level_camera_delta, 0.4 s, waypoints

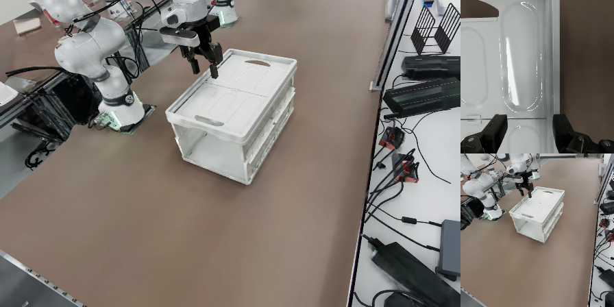R -140 478 787, 0 100 0, -87 0 49, 54. Camera 744, -9 75 66, 99 12 0

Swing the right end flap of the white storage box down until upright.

R529504453498500501509
